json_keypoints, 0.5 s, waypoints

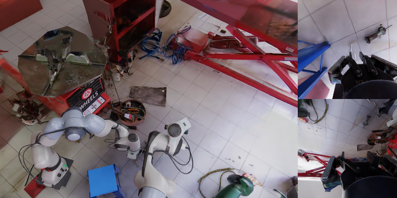R 349 -432 -99, 49 -1 -87, -1 100 -2, 88. L 257 -160 -542, 0 -1 -100, 75 -66 1, 36. Camera -377 -455 1252, 55 16 -82, 28 -96 0
{"right": {"points": [290.0, -430.5, 5.7, 349.4, -485.9, -97.8, 348.7, -377.9, -99.6]}, "left": {"points": [256.8, -159.0, -422.1, 278.4, -178.2, -541.9, 236.1, -140.9, -542.3]}}

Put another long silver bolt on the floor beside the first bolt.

{"left": {"points": [257.1, -158.3, -420.4, 278.0, -177.4, -540.3, 236.5, -140.1, -540.5]}}
